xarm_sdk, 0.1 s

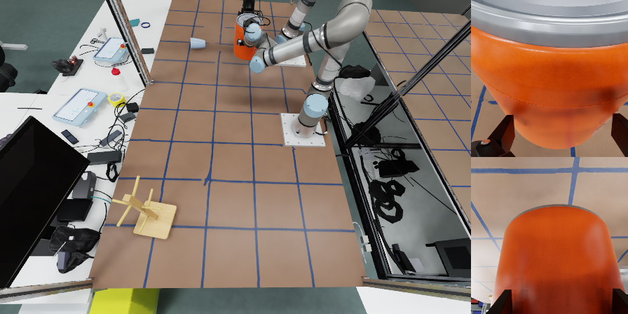R 354 -277 237, 0 74 -67, -100 0 0, 89. L 353 -120 233, 0 -74 -67, -100 -1 1, 89. Camera 464 1126 1010, -4 -48 -88, -100 -1 5
right.set_servo_cartesian([354.1, -277.0, 236.8, -179.8, 47.7, -90.0])
right.set_gripper_position(850)
left.set_servo_cartesian([353.4, -119.5, 233.2, 179.6, -47.7, -89.2])
left.set_gripper_position(850)

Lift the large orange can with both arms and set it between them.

right.set_servo_cartesian([352.5, -253.1, 237.5, -180.2, 48.0, -90.1])
right.set_gripper_position(845)
left.set_servo_cartesian([352.7, -97.7, 236.1, 179.8, -48.1, -89.5])
